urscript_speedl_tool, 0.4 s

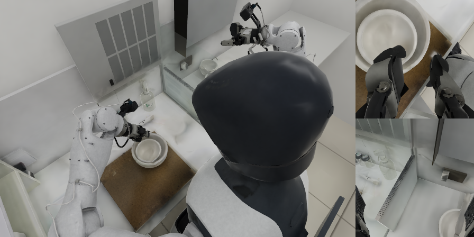R 205 465 777, -88 24 42, 43 1 90, 120. L -145 712 422, 44 85 29, 90 -42 -13, 26. Camera 951, 0 81 58, 100 0 0

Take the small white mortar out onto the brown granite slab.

speedl(in_tool([0.000, 0.000, 0.000, 0.00, 0.00, 0.00]), a=5) # right
rq_move(0) # right
speedl(in_tool([-0.011, 0.024, 0.066, 0.43, -0.25, -0.48]), a=5) # left
rq_move(201) # left
